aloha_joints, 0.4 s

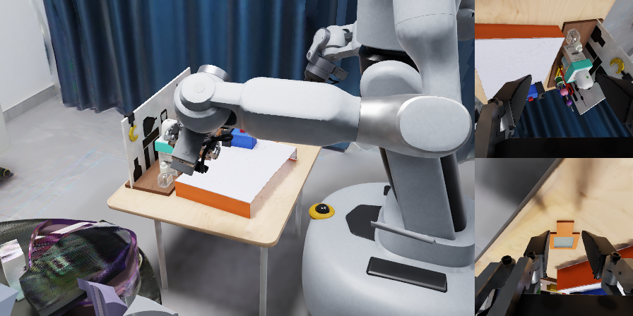R joints -84 76 38 92 151 22 50, 310 -242 34, 37 34 -87, -67 75 1, 37. L joints 77 -62 -46 -101 -156 10 -74, 386 272 213, 42 -56 -71, 91 22 36, 72. Camera -54 1102 756, 32 -80 -51, -93 -36 -1
[1.335, -1.077, -0.806, -1.763, -2.724, 0.176, -1.285, 0.74, -1.464, 1.326, 0.662, 1.612, 2.630, 0.381, 0.871, 0.37]

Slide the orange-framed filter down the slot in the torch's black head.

[1.335, -1.077, -0.806, -1.763, -2.724, 0.176, -1.285, 0.74, -1.443, 1.344, 0.651, 1.570, 2.627, 0.359, 0.843, 0.38]
